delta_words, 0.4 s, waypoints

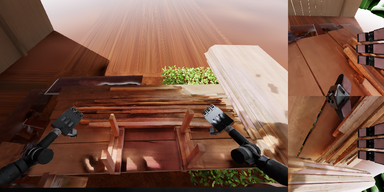R 495 859 541, -51 81 29, 39 -8 92, 70, tips -29 90 162, -16 162 187, -20 187 165, -19 205 135. L -504 863 521, 48 84 25, 39 5 -92, 69, tips -27 -96 159, -15 -169 179, -23 -191 154, -22 -209 125. Base. Camera 989, 0 73 69, 100 0 0

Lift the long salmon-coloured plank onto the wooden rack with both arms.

R right 0 close 1i500499500m499499500r500500500 L right 0 tipaway 0 close 1t499501501i500501500m501499500r500500500 B518509497
